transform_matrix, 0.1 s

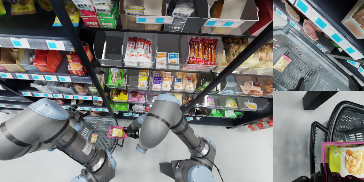R 322 88 536, -12 48 -87, 12 88 47, 5. L 483 455 585, 28 -16 -94, 52 -80 30, 75. Camera 114 27 1622, 51 -5 -86, -7 -100 1
right matrix: -0.985 0.123 -0.119 0.322 0.052 0.876 0.480 0.088 0.163 0.467 -0.869 0.536; gripper: 0.005
left matrix: 0.807 0.519 0.283 0.483 0.574 -0.802 -0.164 0.455 0.142 0.295 -0.945 0.585; gripper: 0.075

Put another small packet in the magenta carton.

right matrix: -0.987 0.117 -0.108 0.321 0.044 0.851 0.524 0.085 0.154 0.513 -0.845 0.535; gripper: 0.000
left matrix: 0.808 0.299 0.508 0.556 0.341 -0.940 0.011 0.528 0.481 0.164 -0.861 0.540
